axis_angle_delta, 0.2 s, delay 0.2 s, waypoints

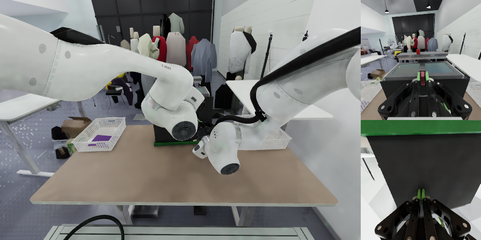R 606 -97 155, 97 25 0, -25 97 0, 0. L 597 -16 317, 100 5 1, 5 -100 -1, 12. Camera -102 -43 547, 88 4 -47, 3 -100 -4

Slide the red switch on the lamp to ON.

right position: -5.0 -1.1 0.0; rotation: 0.26 -0.87 -0.41 0.2; gripper: 0.0
left position: -3.0 -0.1 0.0; rotation: -0.34 0.35 -0.88 0.4; gripper: 3.6
